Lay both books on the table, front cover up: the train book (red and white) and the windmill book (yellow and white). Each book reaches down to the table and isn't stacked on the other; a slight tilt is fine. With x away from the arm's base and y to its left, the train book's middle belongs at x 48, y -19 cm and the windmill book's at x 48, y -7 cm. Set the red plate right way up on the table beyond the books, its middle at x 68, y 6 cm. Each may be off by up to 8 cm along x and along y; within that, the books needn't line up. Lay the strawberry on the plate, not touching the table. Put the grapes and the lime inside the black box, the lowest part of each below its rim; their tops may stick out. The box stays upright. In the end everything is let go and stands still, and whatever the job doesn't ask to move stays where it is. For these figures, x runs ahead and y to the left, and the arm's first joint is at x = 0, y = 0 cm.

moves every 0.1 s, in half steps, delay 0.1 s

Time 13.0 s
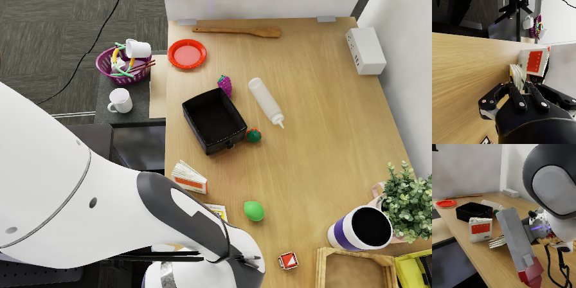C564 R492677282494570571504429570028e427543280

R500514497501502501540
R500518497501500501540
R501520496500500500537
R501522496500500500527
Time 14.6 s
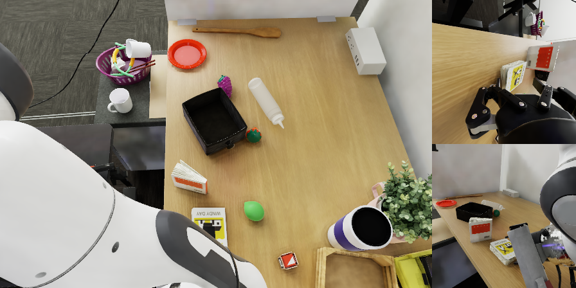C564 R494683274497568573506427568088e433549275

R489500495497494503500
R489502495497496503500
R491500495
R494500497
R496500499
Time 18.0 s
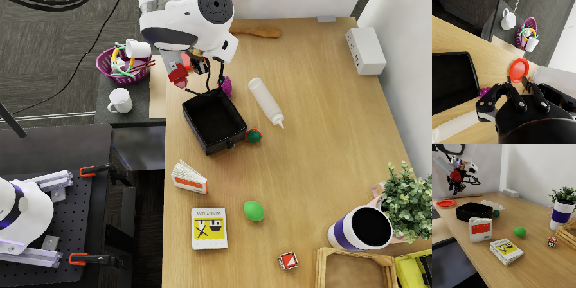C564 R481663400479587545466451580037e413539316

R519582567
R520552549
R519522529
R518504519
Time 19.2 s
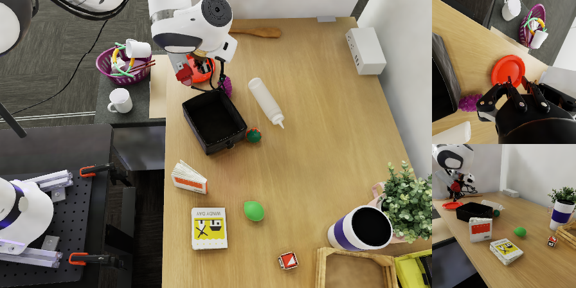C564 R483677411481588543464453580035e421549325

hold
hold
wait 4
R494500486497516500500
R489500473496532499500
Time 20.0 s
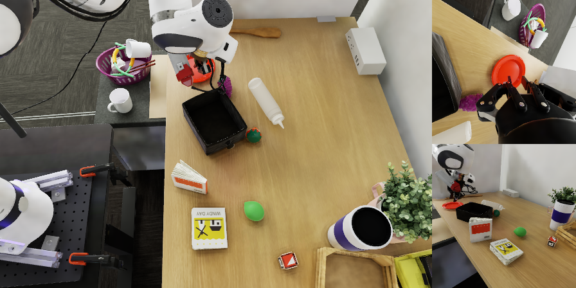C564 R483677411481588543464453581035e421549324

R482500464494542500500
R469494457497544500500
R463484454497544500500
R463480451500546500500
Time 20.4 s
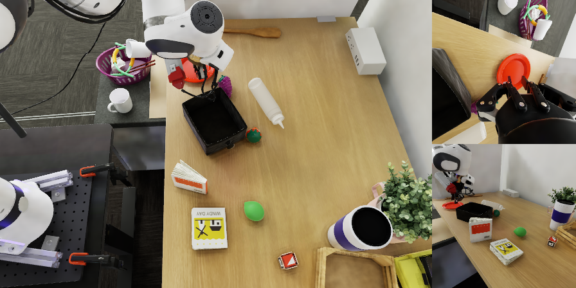C564 R484679408489589543480455587035e420548324

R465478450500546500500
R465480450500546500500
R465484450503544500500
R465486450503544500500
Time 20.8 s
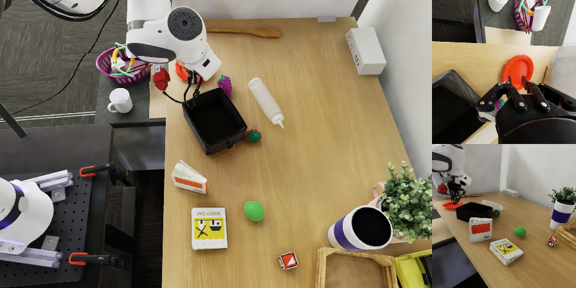C564 R482679403500590545499455590035e416544323

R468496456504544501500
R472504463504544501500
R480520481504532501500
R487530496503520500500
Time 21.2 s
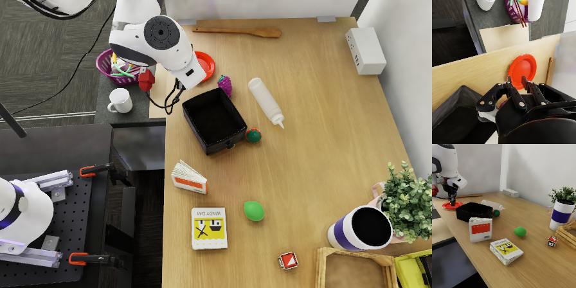C564 R479680400509589545519454587035e414542322

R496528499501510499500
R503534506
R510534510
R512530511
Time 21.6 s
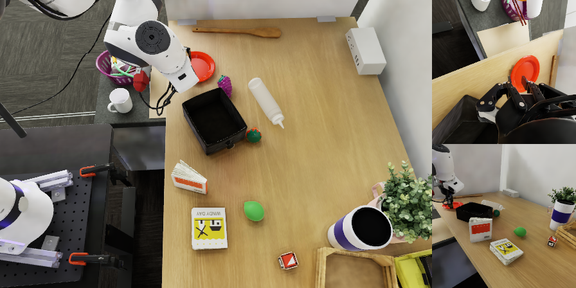C564 R477683400512588545524453585035e415544324

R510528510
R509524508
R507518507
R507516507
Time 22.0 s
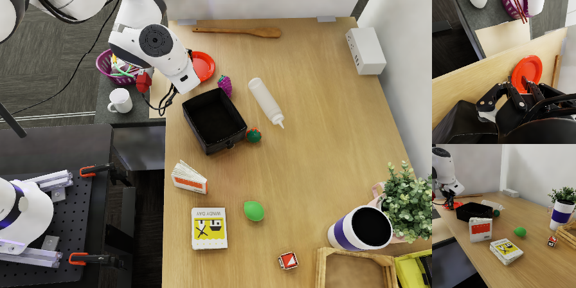C564 R478687402512588545524453585035e418547326

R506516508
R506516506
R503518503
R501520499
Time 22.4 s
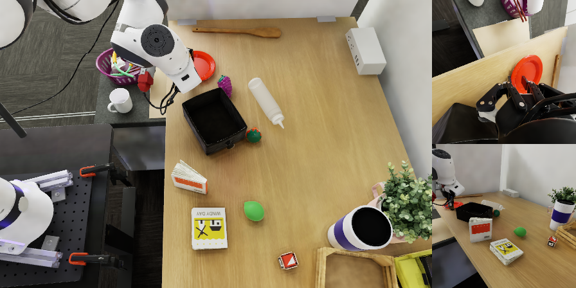C564 R479688404513588546524453585035e419549326

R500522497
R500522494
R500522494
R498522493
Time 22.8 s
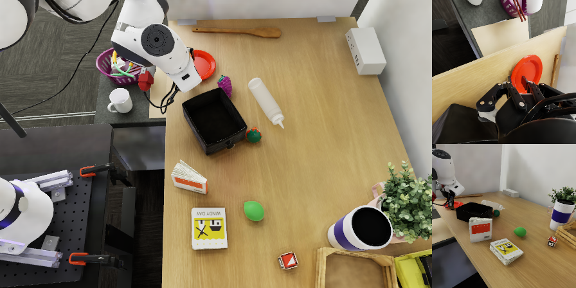C564 R479688405513588546524452584035e419549327

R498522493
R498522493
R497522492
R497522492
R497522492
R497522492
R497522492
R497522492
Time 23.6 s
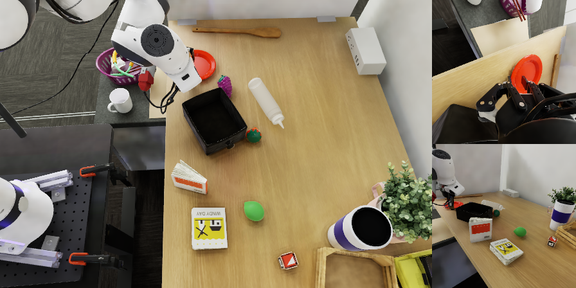C564 R479688405513588546524452584035e419549327

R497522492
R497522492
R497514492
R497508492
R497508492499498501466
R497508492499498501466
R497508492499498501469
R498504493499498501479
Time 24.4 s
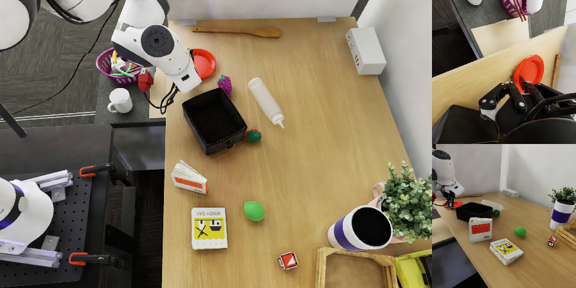C564 R479688405513588546525452584019e420549327

R498502493499498501483
R498502493499498501484
R498502493499498501484
R498502493
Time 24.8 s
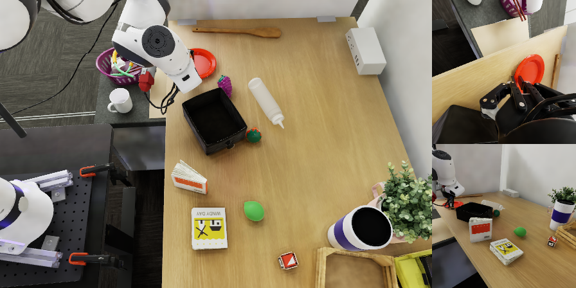C564 R480688405513588546525452584017e420549327

R496502493
R496502493
R496502493
R496494493504500498490
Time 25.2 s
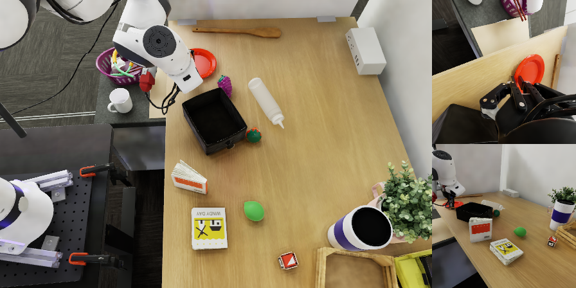C564 R480688405512588546524452584017e420549327

R494486494511500497490
R496472496520500494490
R500458497528502491490
R506442503532502489490
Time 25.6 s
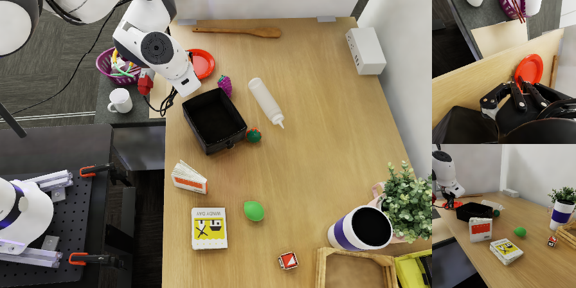C564 R478688403513585551524448582015e421549324

R509430511535502486486
R510410521534500488487
R508396521531500488488
R502388516522500491490
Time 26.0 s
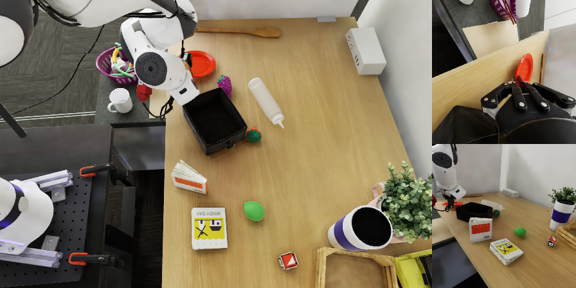C564 R479682403516577562522436573010e422546319

R496384510515500493492
R493398507510502495493
R490414507508502497494
R487438507506500500494
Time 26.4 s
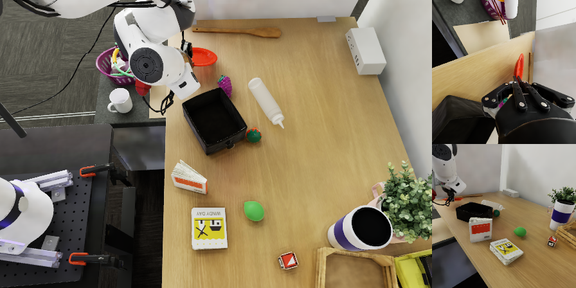C564 R481671404519572567519431570007e417541315

R489456506
R492468506
R495472509
R496472510506502500494
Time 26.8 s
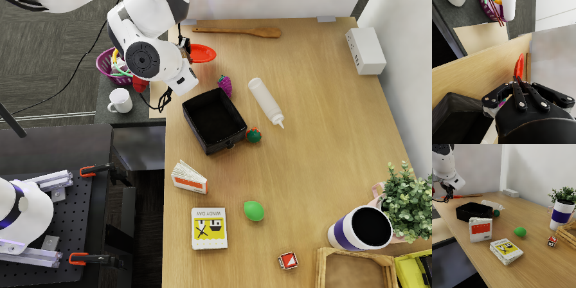C564 R480668403518572566519431570007e414539314

R497470511506502500494
R497472509
R499478504
R499488501
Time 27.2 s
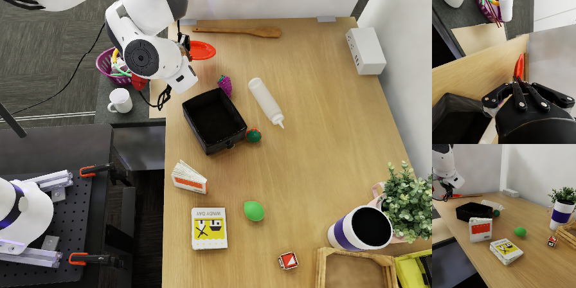C564 R480665404519571568519430569007e413538313

hold
hold
hold
hold
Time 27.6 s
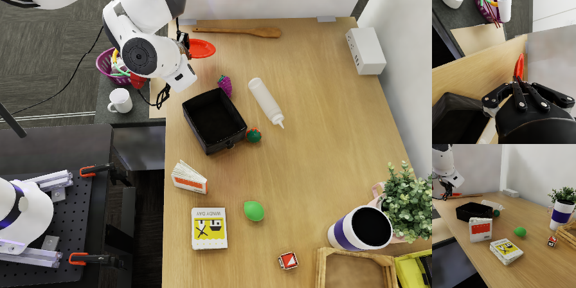C564 R479664404519571568519429568007e412537313

hold
hold
hold
hold
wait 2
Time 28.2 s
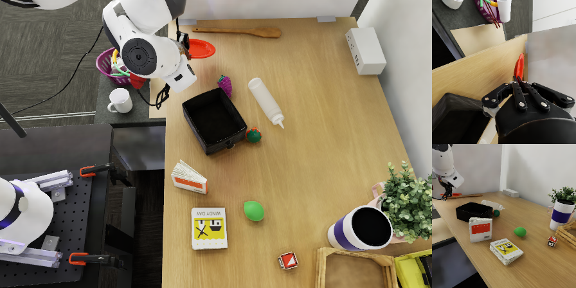C564 R479664404519571568520429568007e412537312

R521490475
R537476449501496499494
R564456409
R579438376500492500494
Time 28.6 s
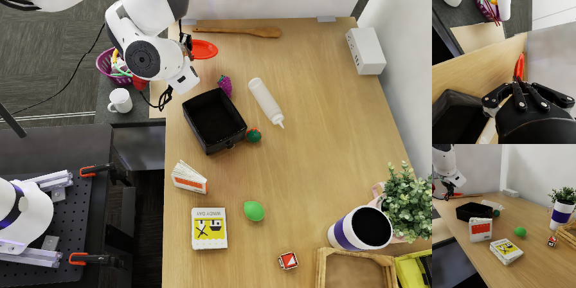C564 R483663401519570569520429567007e412536311

R584428353497492500494
R581422342496492502494
R573432338496492502494
R566444337496490502494
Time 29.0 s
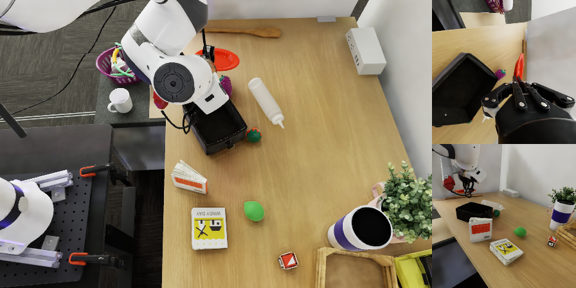C564 R499653381518569570517428567007e409533302

R562466333494490503494
R560482329496490504494
R565494327496490504494
R572498328497490503494
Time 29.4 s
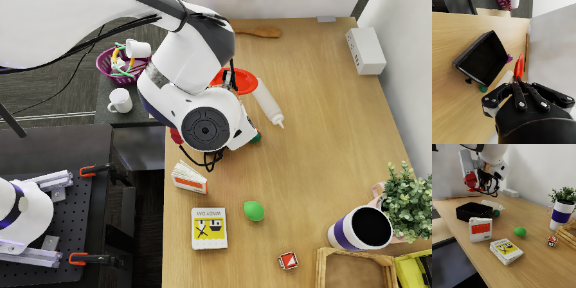C564 R509647354515570570515428568007e408531294

R583510334496488502494
R590524340496488499494
R605552357496486499494
R614576371497486500494
